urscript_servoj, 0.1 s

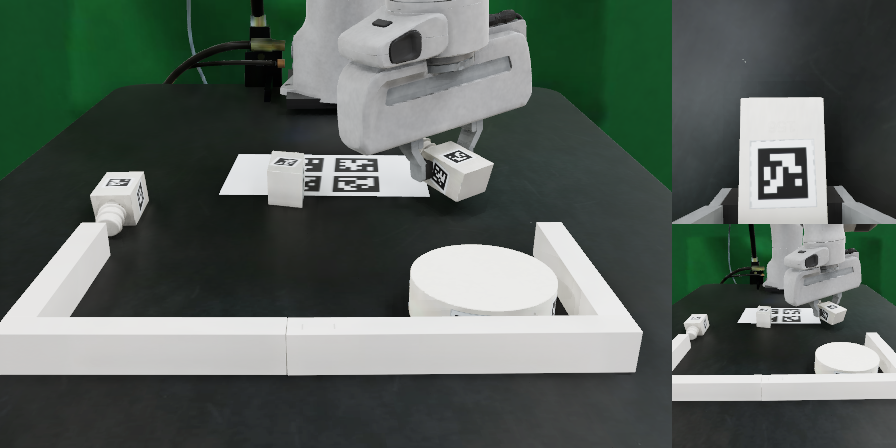R joints 9 20 3 -152 26 168 3, 391 68 39, -5 10 -99, 48 -87 -11, 34. Camera 1058 -64 261, -92 4 -39, 5 100 0
servoj([0.1626, 0.3412, 0.0496, -2.6455, 0.4562, 2.9308, 0.0466])
rq_move(144)

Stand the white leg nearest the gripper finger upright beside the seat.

servoj([0.1643, 0.3589, -0.0179, -2.5394, 0.4390, 2.7307, 0.1341])
rq_move(177)
